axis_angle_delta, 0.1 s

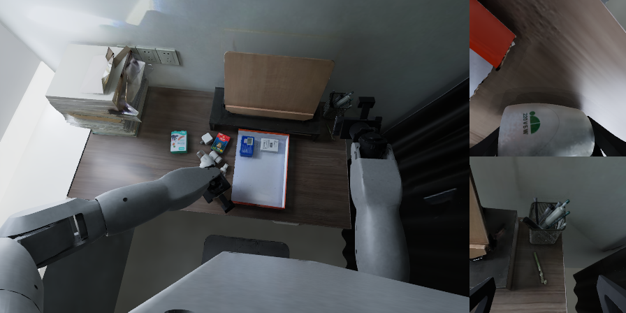R 595 -297 234, 79 -10 -61, -1 -99 15, 89. L 342 163 19, 1 0 -100, -67 75 -1, 60. Base. Head 5 69. Camera 155 64 945, 35 4 -94, 10 -99 -1

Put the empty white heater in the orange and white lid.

right position: 0.0 0.0 0.0
left position: -0.4 -0.2 0.5; rotation: -0.67 0.74 -0.10 0.6; gripper: 1.9
base: 0.0 0.0 0.0
head: 0.0 0.1
